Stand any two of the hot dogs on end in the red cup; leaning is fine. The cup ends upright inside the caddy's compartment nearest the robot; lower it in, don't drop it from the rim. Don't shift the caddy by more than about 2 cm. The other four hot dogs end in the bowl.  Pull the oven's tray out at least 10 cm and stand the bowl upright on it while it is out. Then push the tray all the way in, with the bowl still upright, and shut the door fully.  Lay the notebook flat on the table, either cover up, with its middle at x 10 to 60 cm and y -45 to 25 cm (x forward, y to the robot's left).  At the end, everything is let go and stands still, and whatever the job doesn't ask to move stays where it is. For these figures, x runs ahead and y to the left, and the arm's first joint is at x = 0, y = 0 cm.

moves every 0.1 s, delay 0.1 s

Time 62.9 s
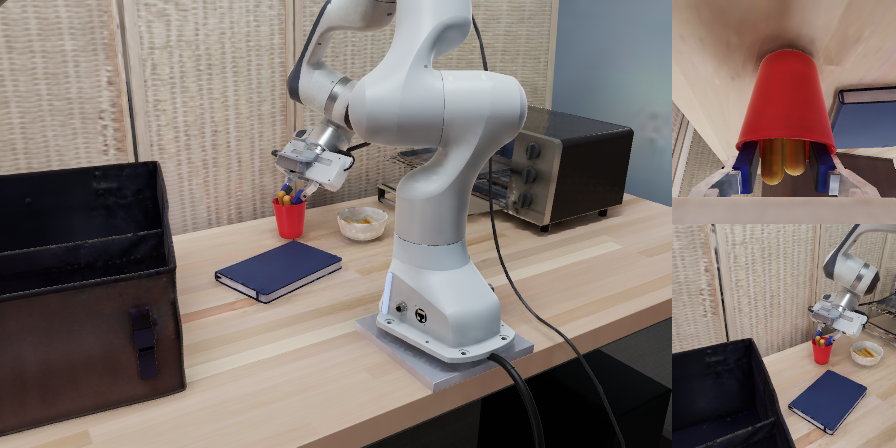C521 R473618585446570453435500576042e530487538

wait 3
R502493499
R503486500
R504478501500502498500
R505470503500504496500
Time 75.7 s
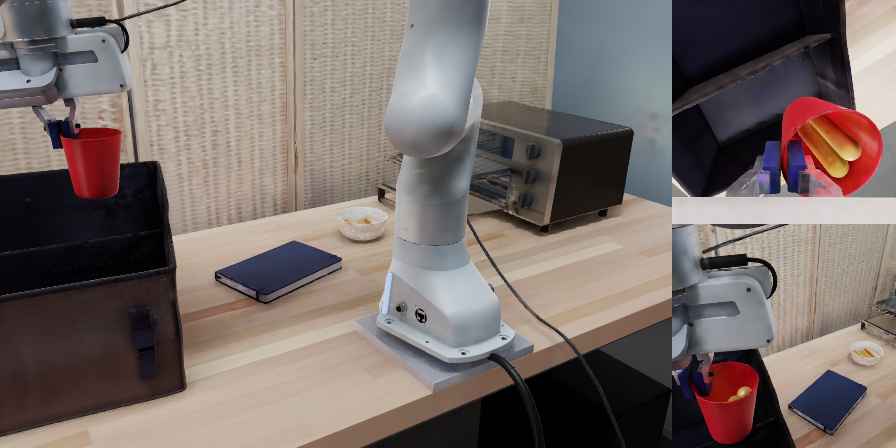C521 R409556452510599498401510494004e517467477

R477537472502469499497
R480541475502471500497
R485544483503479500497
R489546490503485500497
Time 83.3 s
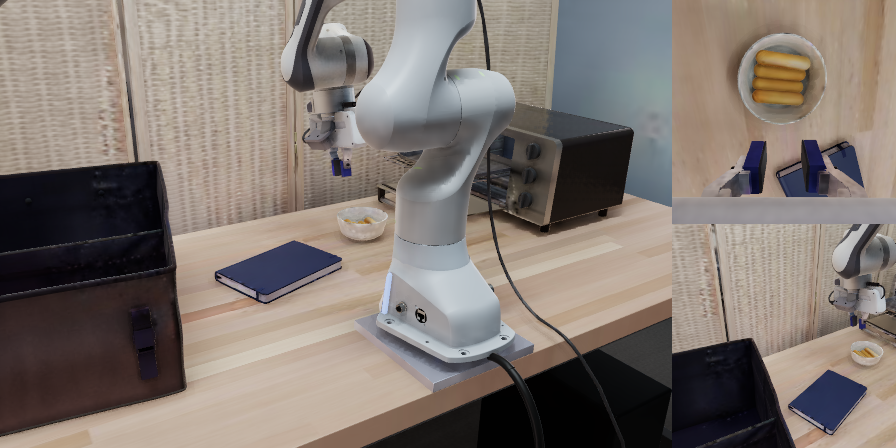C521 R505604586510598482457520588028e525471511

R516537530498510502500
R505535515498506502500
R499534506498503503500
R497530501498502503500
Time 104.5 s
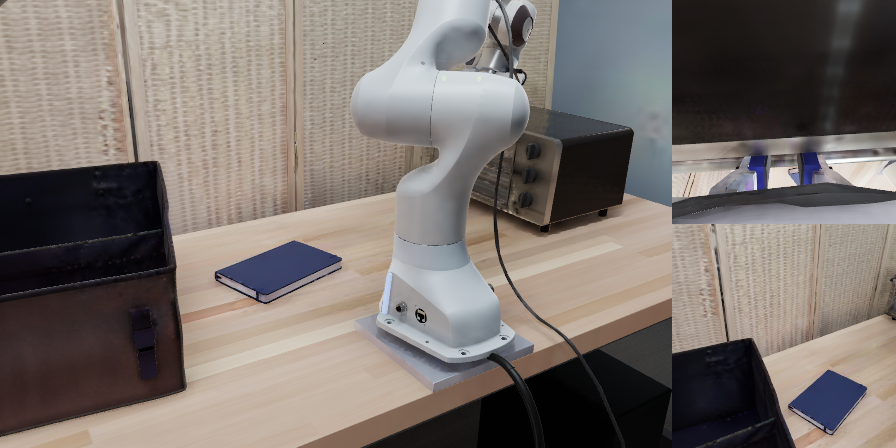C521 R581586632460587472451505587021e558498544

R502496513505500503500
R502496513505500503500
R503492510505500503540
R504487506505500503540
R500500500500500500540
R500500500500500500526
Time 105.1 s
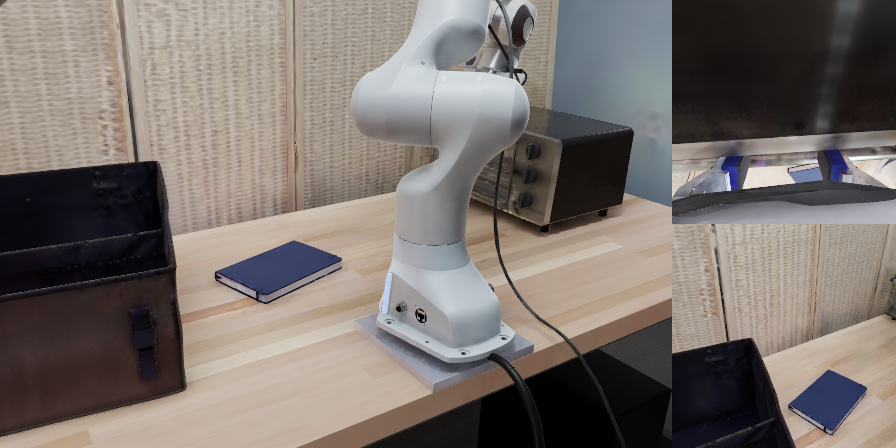C521 R581586632460587472451506587060e558498544

R499503504500500500513
R499503504
R499502505
R499502505
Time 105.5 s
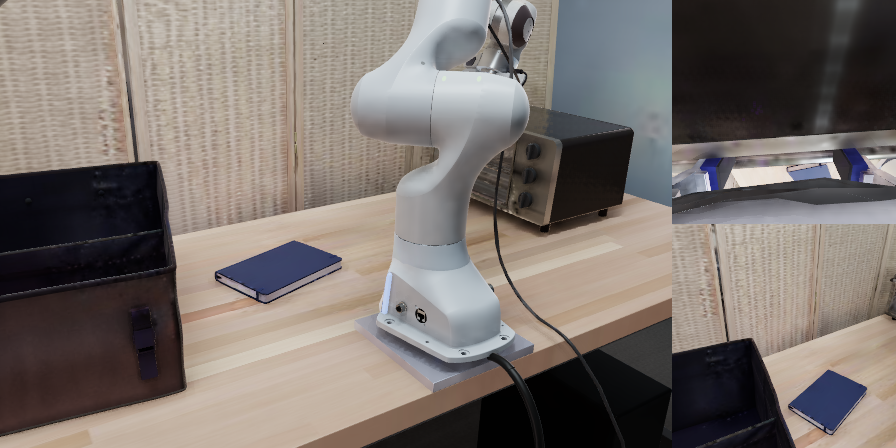C521 R581586631459587471451506587079e559498544

R500498506
R502494507
R504488508
R506483510
R508475511
R509470510
R503467506502500498500
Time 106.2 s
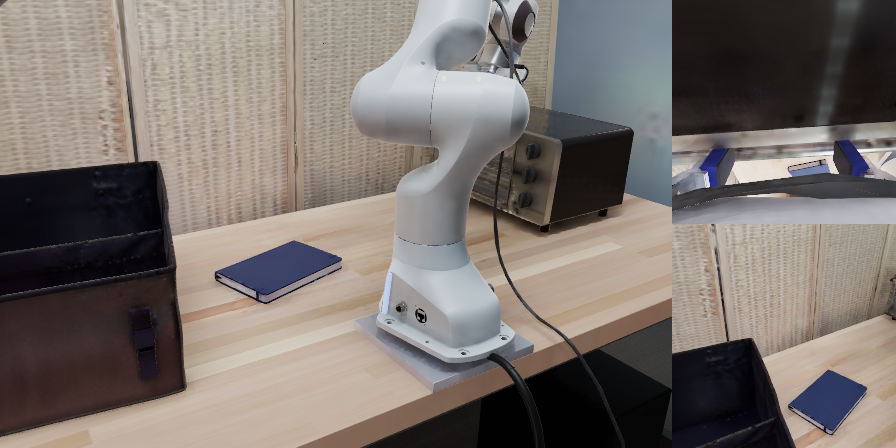C521 R582583633460587472452506587079e559498544

R496467501503499497500
R477466490506498493500
R461462481509498490500
R450461473511498488500
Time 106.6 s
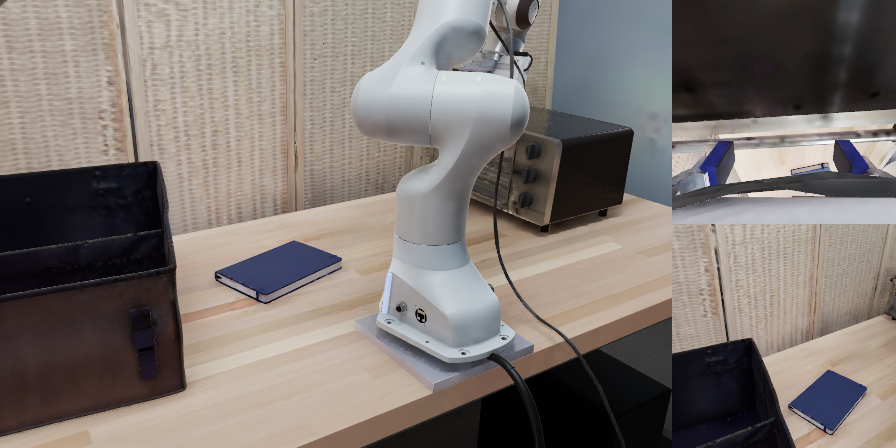C521 R585576636464590477453504588079e558496542

R443461463511497487500
R452469462509497491500
R464478465506498494500
R478488471503499498500
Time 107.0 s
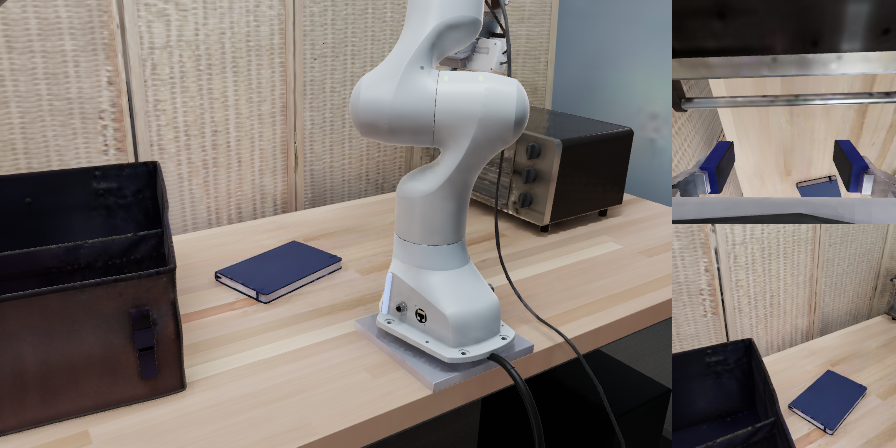C521 R573567633476596486452500588079e549482531

R488495479
R491498485
R492497489
R491495490
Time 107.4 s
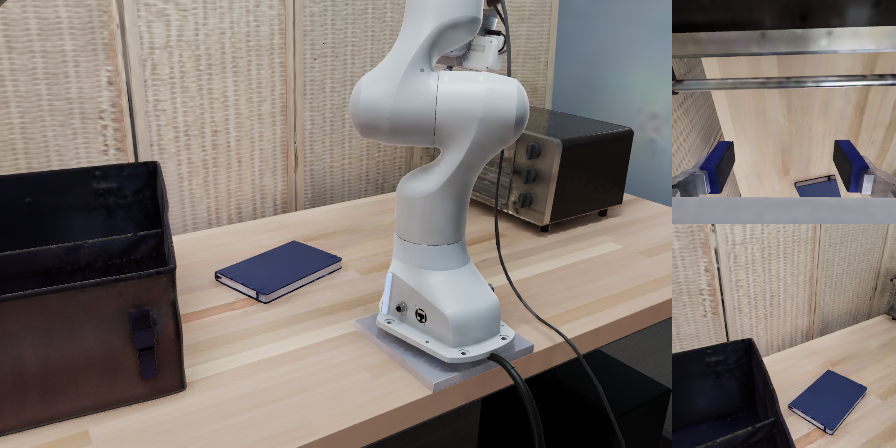C521 R571567629477597488452500588079e547478526

R491494491
R491494491
R491494491
R491494491
R491494491
R491493491
R492493493
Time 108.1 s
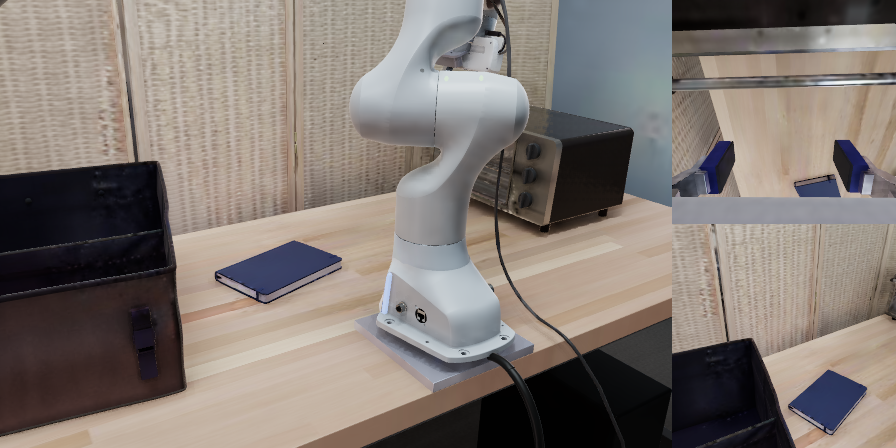C521 R571567628477597488452500588079e547478525

R494495495
R496497497
R497499498
R497500499
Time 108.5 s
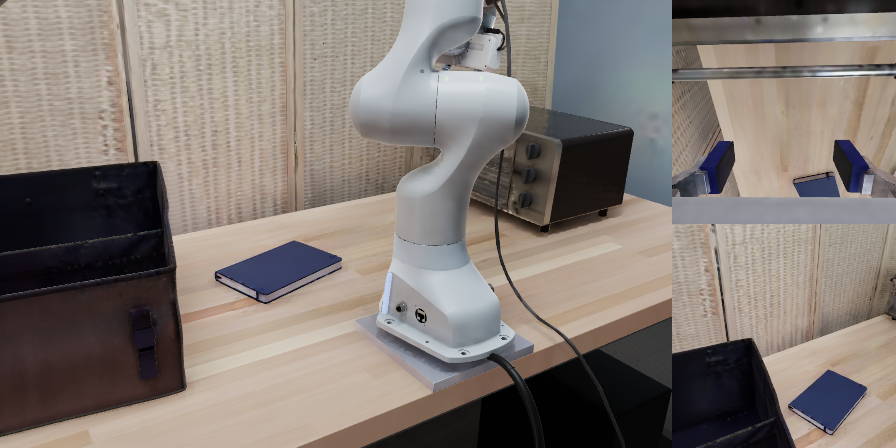C521 R570565626477597488452499587079e547477524

R498500499
R498499500
R498499500
R498499500
R498499500
R498499500
R498499500
R498499500
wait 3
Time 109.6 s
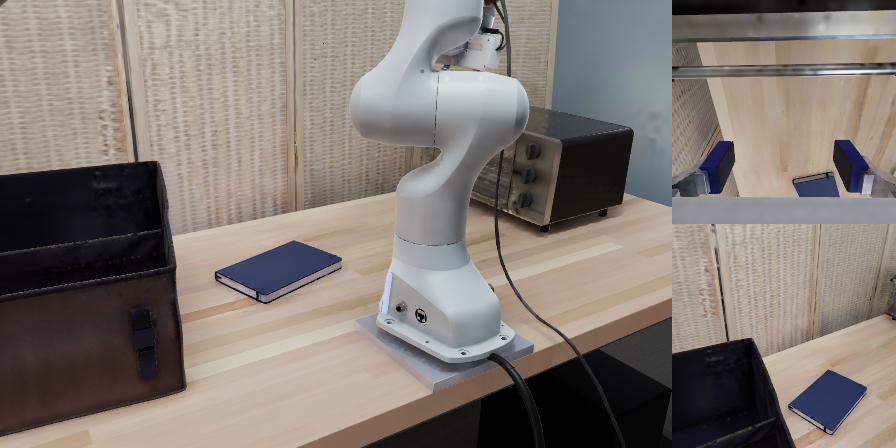C521 R569565627477597488451499587079e546477524

hold
hold
hold
hold
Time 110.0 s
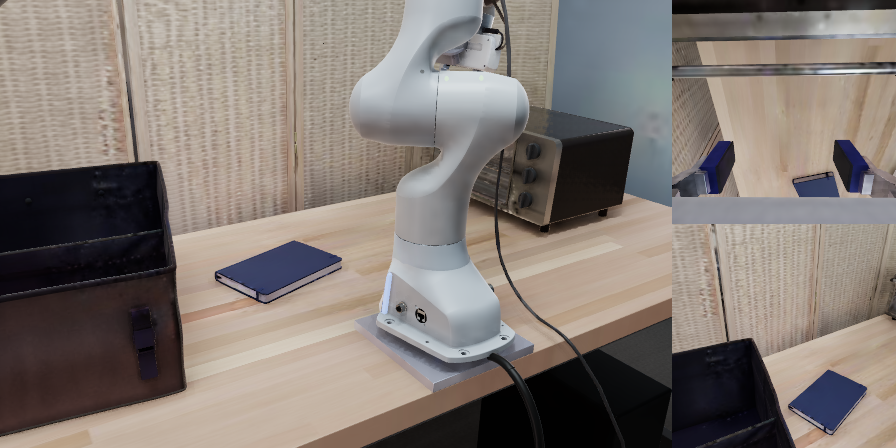C521 R569565626477597488451499587079e546477523

done
